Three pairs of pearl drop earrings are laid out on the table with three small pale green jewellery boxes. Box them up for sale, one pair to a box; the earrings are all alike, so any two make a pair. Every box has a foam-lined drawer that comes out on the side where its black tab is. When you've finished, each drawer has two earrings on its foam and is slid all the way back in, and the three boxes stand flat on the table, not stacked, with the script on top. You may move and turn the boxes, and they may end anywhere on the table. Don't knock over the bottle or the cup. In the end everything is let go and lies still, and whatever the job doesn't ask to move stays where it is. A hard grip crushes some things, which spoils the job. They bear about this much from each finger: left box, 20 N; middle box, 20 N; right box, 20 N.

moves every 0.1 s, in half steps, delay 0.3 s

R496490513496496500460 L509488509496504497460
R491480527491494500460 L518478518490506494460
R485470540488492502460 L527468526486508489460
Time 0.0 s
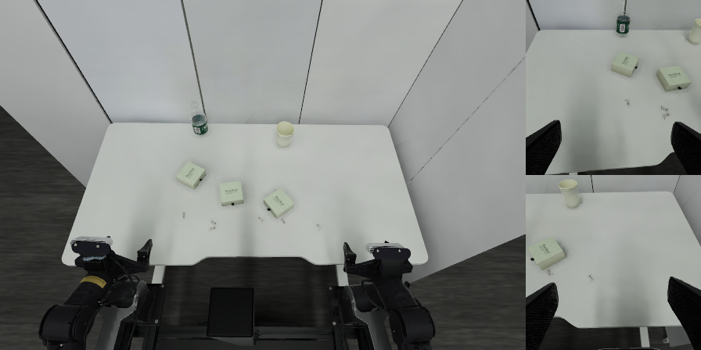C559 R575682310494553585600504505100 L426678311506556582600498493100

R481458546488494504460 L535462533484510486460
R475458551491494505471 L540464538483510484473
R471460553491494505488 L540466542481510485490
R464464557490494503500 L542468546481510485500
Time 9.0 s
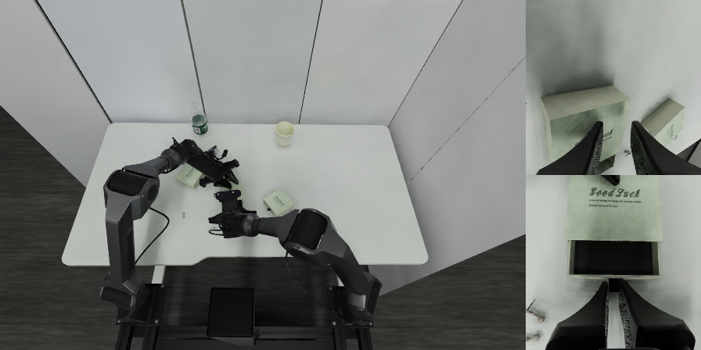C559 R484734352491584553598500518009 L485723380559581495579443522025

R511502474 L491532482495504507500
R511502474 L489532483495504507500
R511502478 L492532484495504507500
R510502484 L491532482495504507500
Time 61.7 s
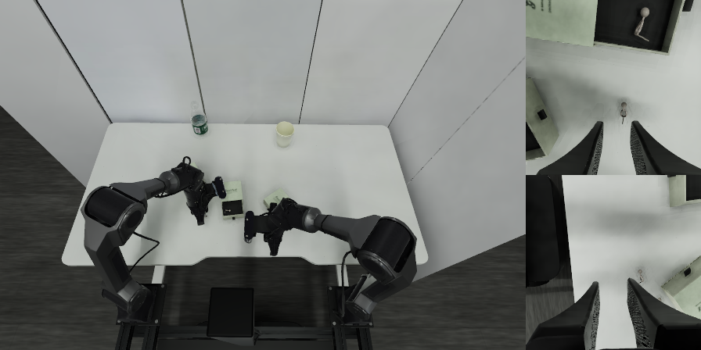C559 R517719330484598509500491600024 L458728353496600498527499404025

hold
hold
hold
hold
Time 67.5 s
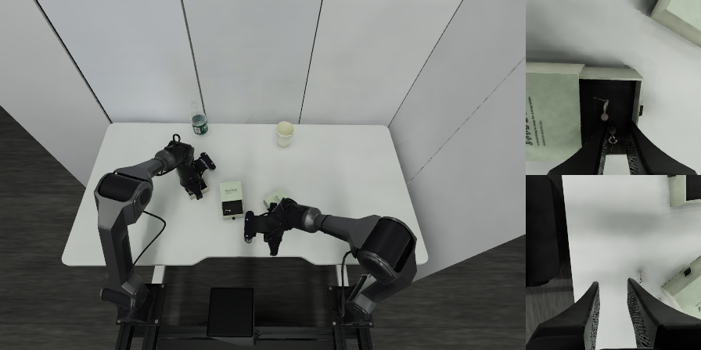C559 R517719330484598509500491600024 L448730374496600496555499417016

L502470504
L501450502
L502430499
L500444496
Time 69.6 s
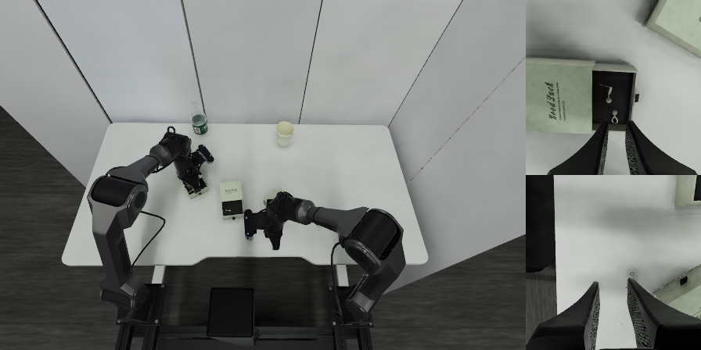C559 R518724336491599504483495598024 L448721376497600497556500417016

R505508518495488494500
R505508518495488494500
R504506516495488494500
R504506516496488493500
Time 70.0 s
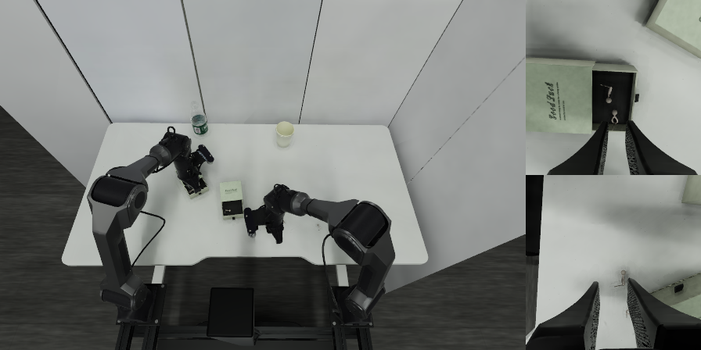C559 R519726339495600500474499596024 L448721376497600497556500417016

R504506516496488493500
R506504515497490495500
R506502511498494496500
R505498506
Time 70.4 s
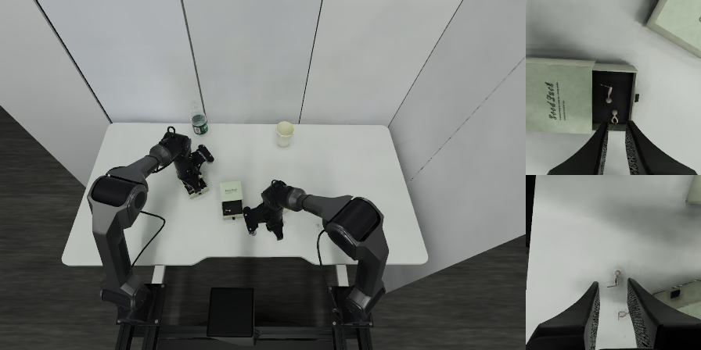C559 R519728341498600497469502595024 L448721376497600497556500417016

R505496504
R503496505
R503496505
R503496505
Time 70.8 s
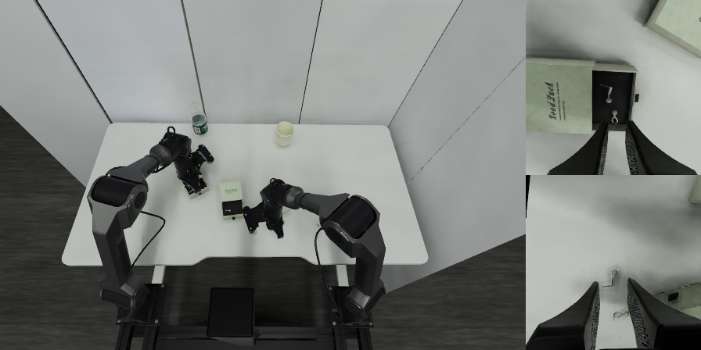C559 R519729343499600496466503594024 L448721376497600497556500417016

R504496503
hold
hold
hold
hold
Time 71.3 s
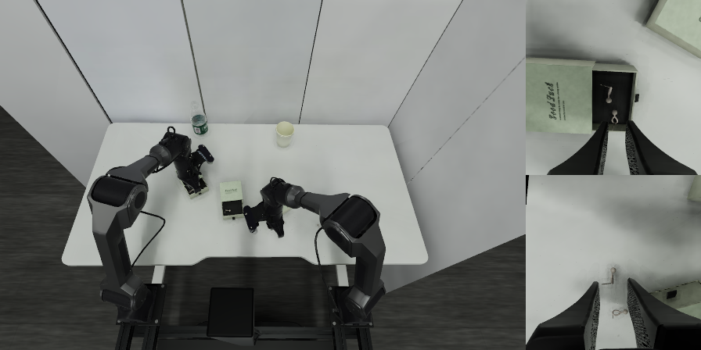C559 R520728343500600496466503594024 L448721376497600497556500417016

R495512498
R492522497500504500500
R489524497
R489524497
R489522497
R491522496501504502500
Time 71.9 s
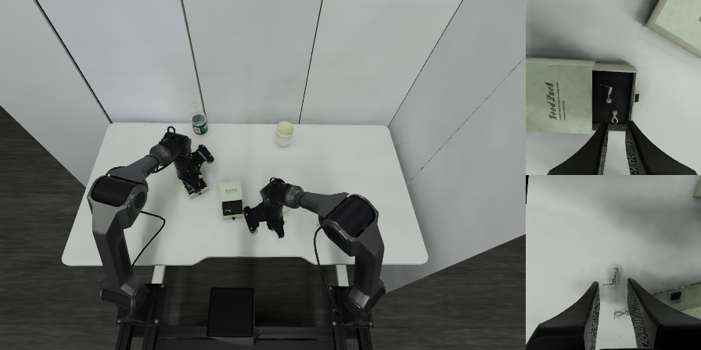C559 R520730343501600495466505594024 L448721376497600497556500417016

R493524495
R495524494
R496524493
R496518493
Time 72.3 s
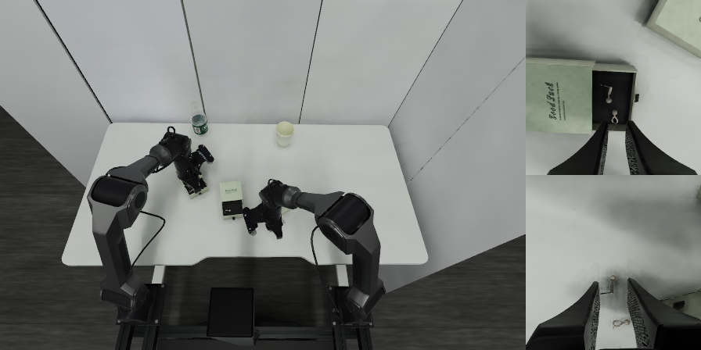C559 R519732343500600495467504594024 L448721376497600497556500417016

R496512493
R498508492
R498510492
R496508493500500500481
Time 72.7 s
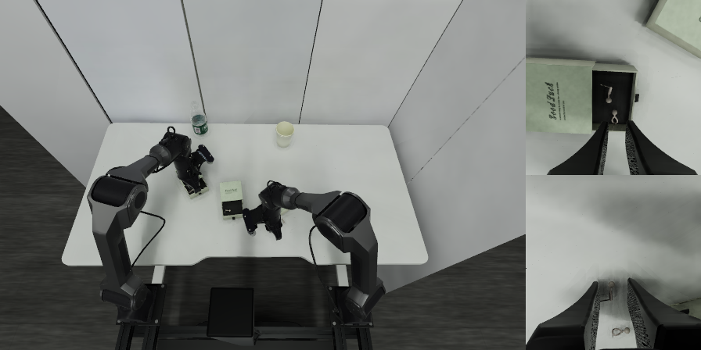C559 R519735343500600496468504595024 L448721376497600497556500417016

R498508492500500500481
R498508492500500500492
R500508491
R500508491
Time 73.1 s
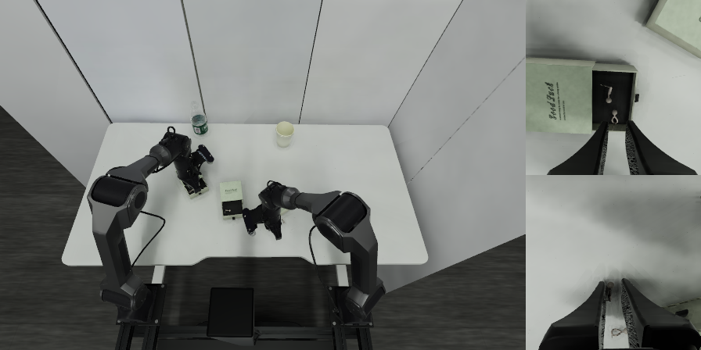C559 R519735343500600496468504595005 L448721376497600497556500417016

R500508491
R500508491500500500507
R500508491
R501508493
